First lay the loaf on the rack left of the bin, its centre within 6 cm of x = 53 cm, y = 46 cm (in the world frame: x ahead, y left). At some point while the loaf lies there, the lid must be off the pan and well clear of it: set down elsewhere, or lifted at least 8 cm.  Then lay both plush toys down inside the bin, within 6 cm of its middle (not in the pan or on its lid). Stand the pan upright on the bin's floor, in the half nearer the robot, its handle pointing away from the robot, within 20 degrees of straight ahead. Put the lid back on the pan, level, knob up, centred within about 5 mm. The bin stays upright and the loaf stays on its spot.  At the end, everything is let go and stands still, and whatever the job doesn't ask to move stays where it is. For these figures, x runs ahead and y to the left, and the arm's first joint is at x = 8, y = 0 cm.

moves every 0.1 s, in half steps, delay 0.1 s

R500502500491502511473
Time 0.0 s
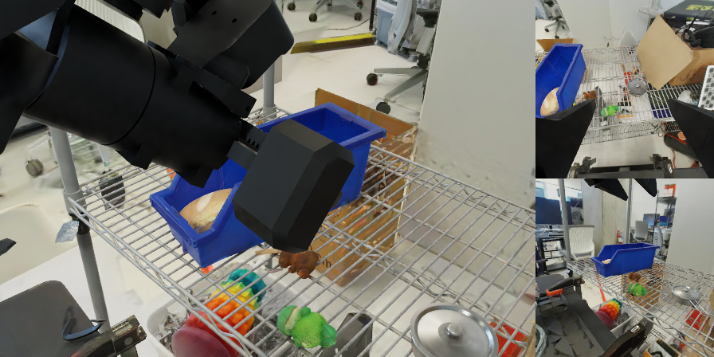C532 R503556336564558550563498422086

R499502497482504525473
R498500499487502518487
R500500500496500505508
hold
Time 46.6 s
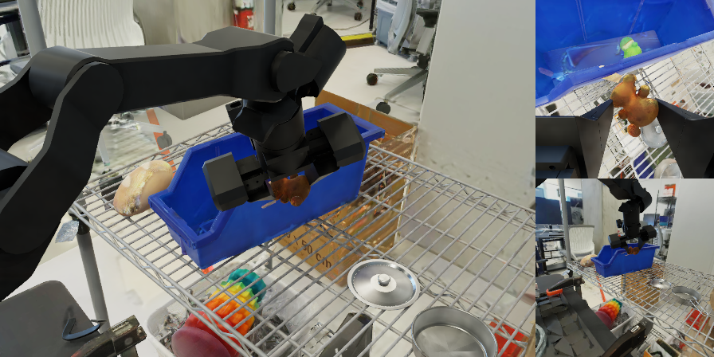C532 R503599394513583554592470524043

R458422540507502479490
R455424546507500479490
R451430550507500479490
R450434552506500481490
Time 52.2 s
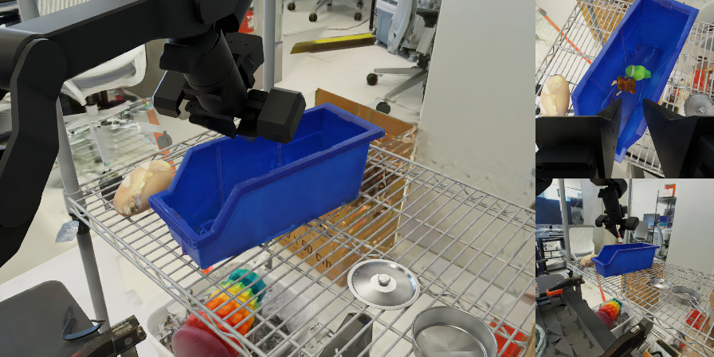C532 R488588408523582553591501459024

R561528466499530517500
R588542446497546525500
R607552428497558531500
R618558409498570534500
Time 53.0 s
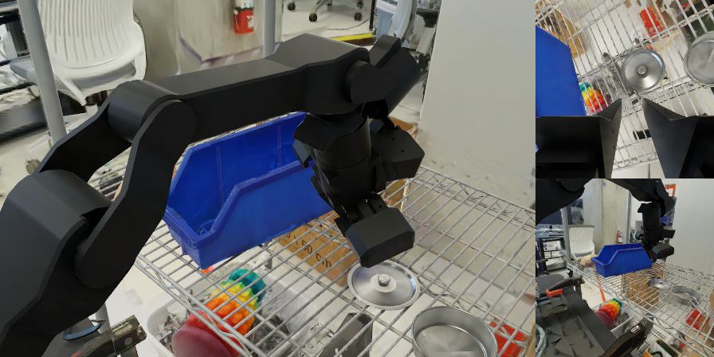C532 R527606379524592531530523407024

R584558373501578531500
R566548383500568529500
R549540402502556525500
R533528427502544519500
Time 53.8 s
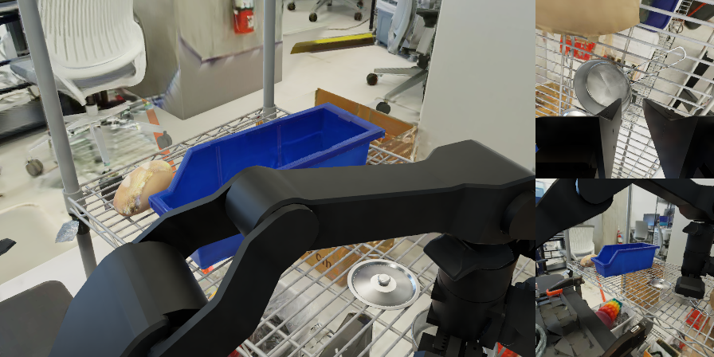C532 R548620346514597518458523412024

hold
hold
R502520505
R506556516504498502500
R502570519505498504500
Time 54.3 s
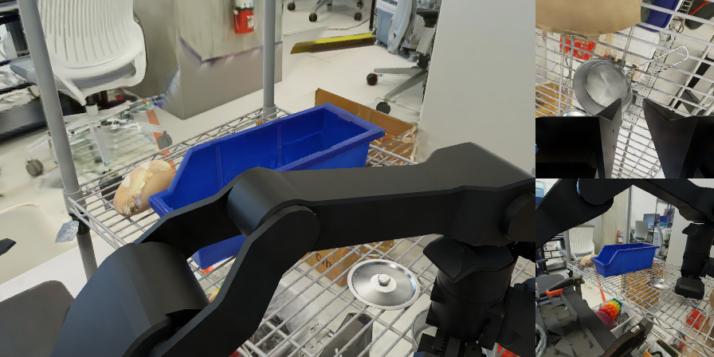C532 R548622347514597519458523412024

R500542509
R499510502
hold
hold
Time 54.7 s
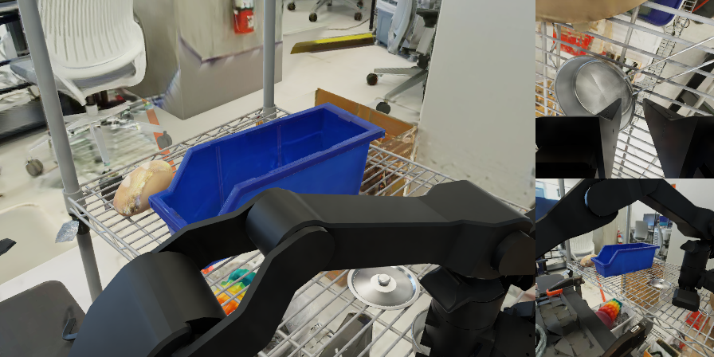C532 R548630348512597520459524412024

hold
hold
R501500498500500500476
R500500500500500500476
R502498501500500500489
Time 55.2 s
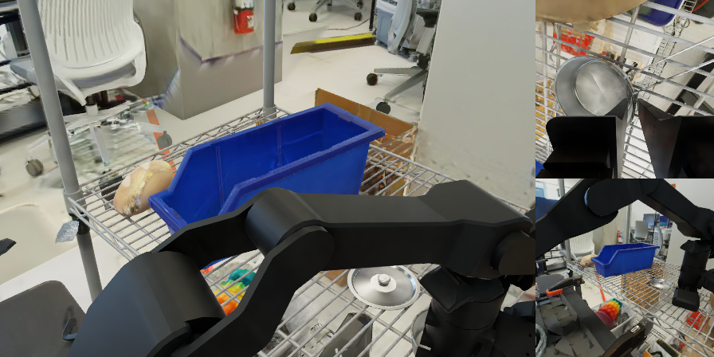C532 R548630348513597520459524412008

hold
hold
hold
R494490499497494497496
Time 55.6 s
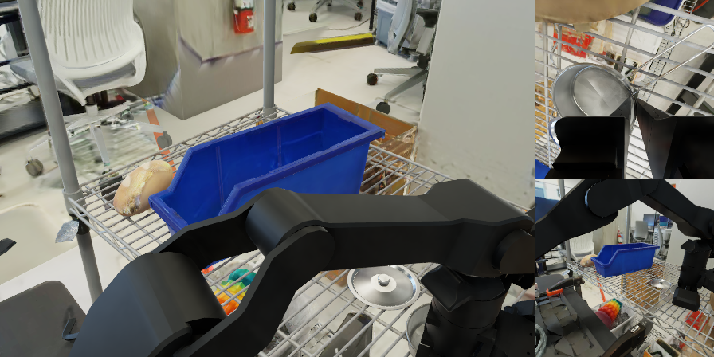C532 R548629349512597520459524412004

R489476500496488494496
R480452500492478488496
R473434501490472482496
R469428501489468482496
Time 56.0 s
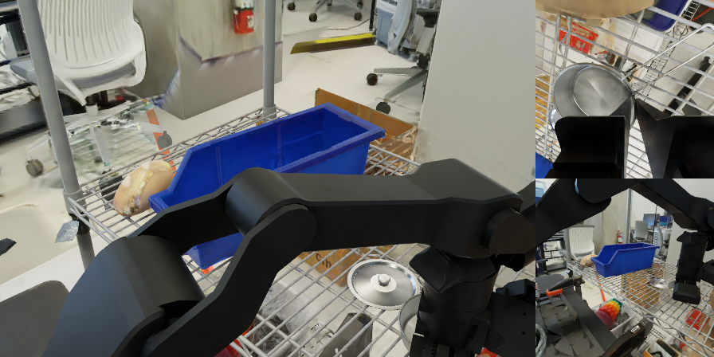C532 R545623348516597518469523408004

R471428500489468482496
R471430500488468483496
R470430498486468483496
R470428499486468483496
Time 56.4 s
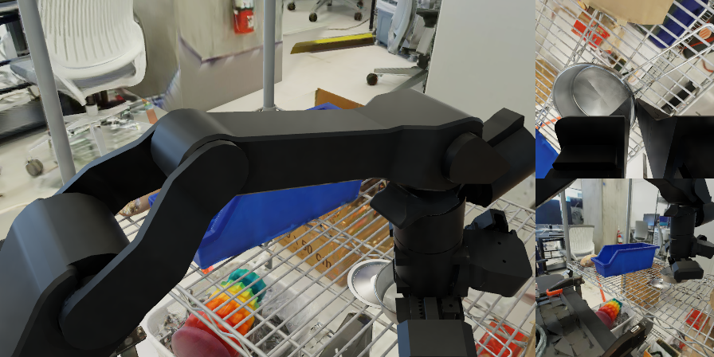C532 R539609349523596515493517402004

R471428500489468482496
R472430498489470482496
R470430499489470482496
R470430498488468483496
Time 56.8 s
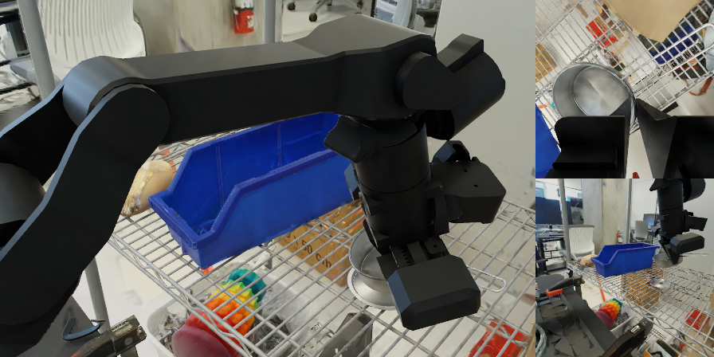C532 R533595349532594514517508402004

R470428499488468483496
R471428500489468482496
R471426500489468482496
R471426502489468482496
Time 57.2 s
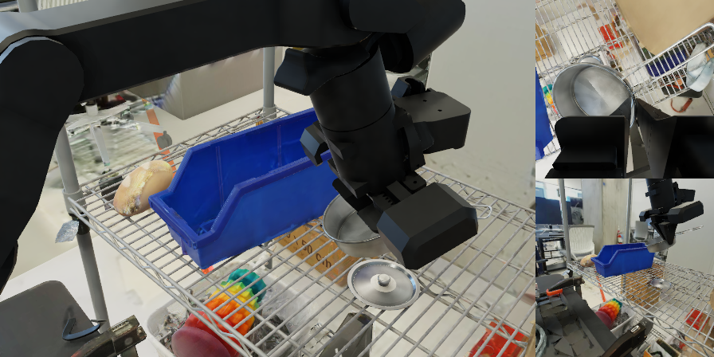C532 R527581349540591514539497408004

R470428499489468482496
R482458501492482490496
R494486499497494497496
hold
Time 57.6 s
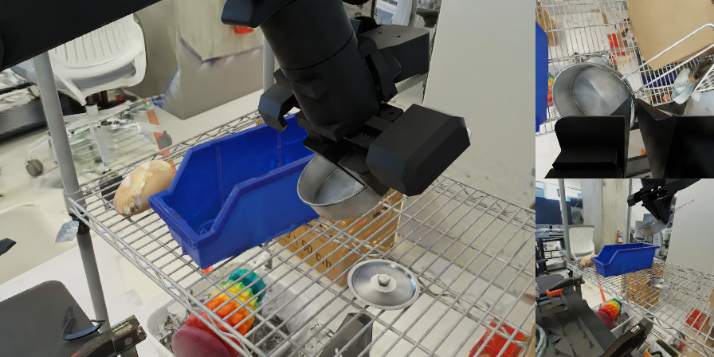C532 R522570349546588516554487417004

hold
hold
hold
R497502512498494499496
R491508540495480496496
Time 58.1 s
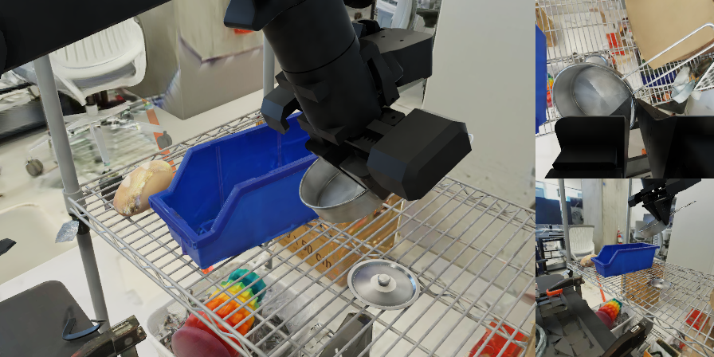C532 R522570349545588516554487417004

R479520576489460491496
R464532609482442485496
R446540634480430482496
R427546647479424479496
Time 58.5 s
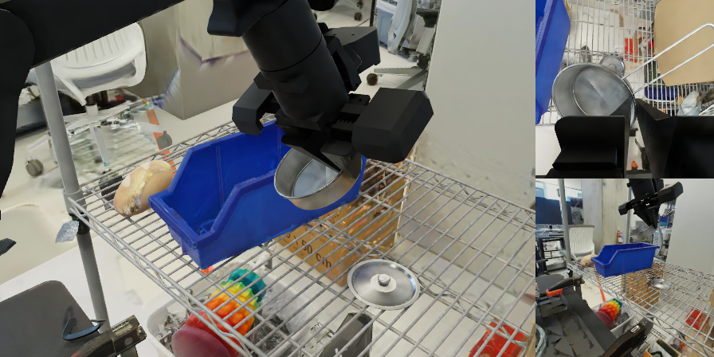C532 R516575365545586523575477439004

R410550650478420477496
R398548643480420476496
R395546626482428477496
R403540603486438478496
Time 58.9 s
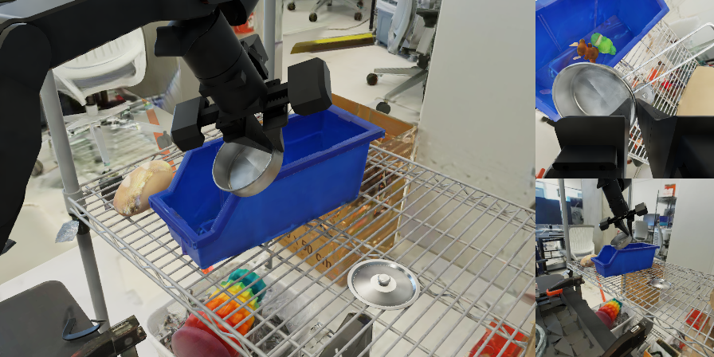C532 R497586393541584535591459492004

R420532575489452482496
R452520544492472488496
R482508516497490497496
hold
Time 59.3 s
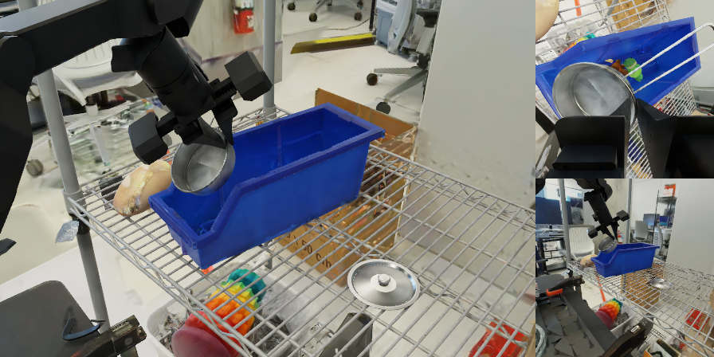C532 R483592406538583541584450521004

hold
hold
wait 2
R504534506496506500496
R508604512486520502496
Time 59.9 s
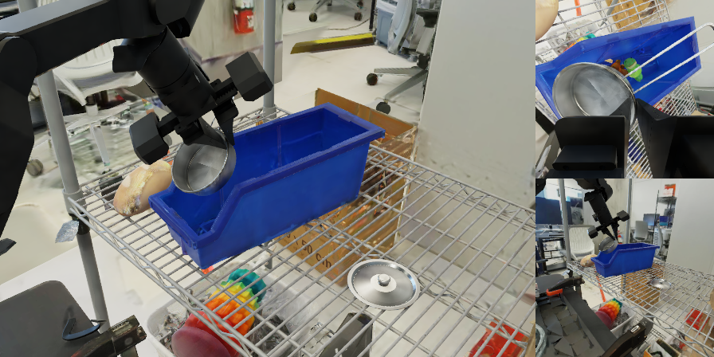C532 R484592406539583541585451520004

R508664510478530501496
R505646502480526500496
R502570501492512499496
R499512502
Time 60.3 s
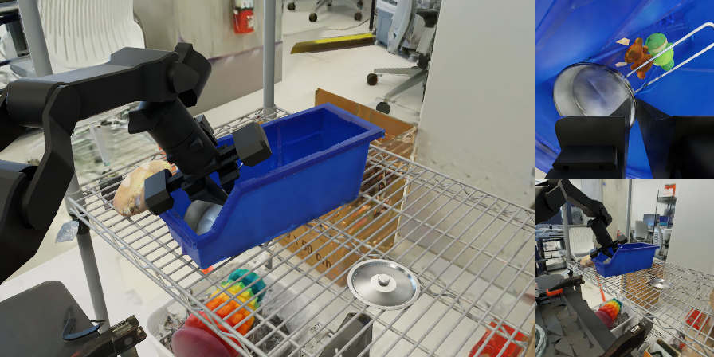C532 R485618407544587524587453512004

hold
hold
hold
hold
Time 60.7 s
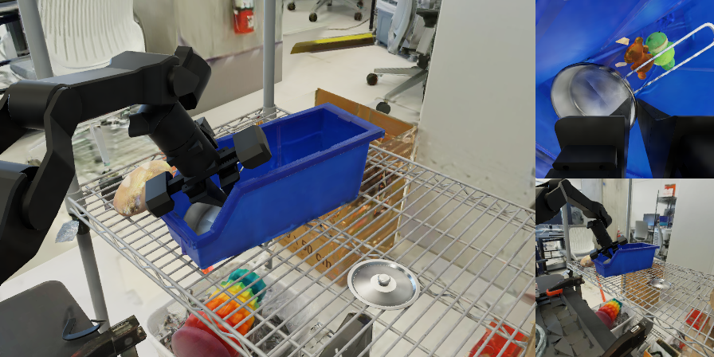C532 R485618407544586524587452511004

R500500500497500501516
R503498499498500499516
R500500500500500500515
hold
hold
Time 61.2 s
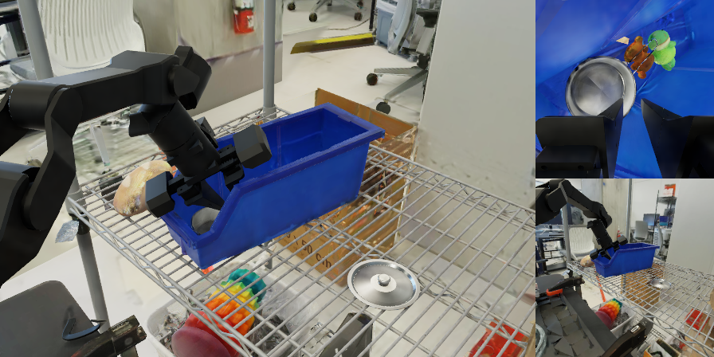C532 R485618407544587524587452512020

hold
hold
hold
R499490506505502502500
R498474510514504504500
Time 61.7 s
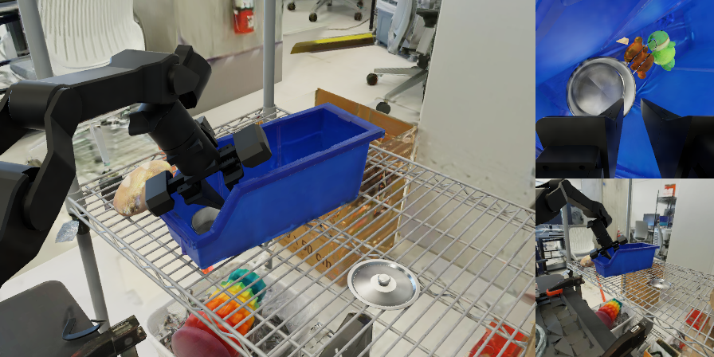C532 R485618407544587524587453512020

R501454512525506507500
R506440511533506510500
R514434502534506511517
R520438494534508511516
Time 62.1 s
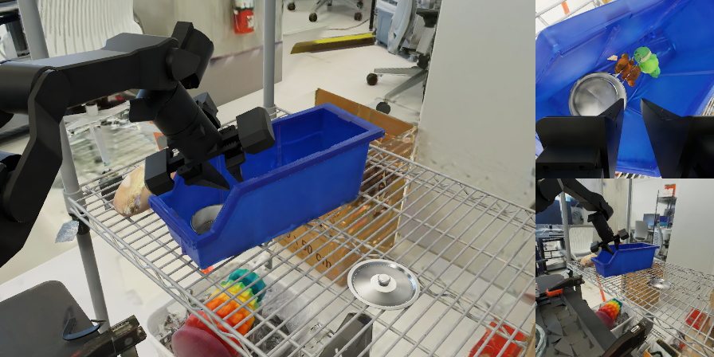C532 R485608410541583537590456500024

R527440484534508511507
R532442477536506512500
R541442468536506512500
R545446463534506511500
